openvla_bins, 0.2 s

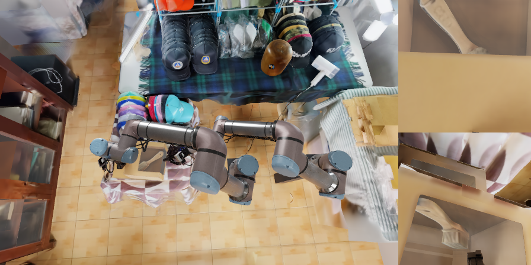R -190 156 1231, -82 45 37, 36 89 -28, 0. L -409 156 1222, 7 31 95, -4 95 -31, 0. Camera 1456, 0 -31 -95

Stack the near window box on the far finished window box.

127 128 128 128 128 129 1 127 128 128 128 128 128 0
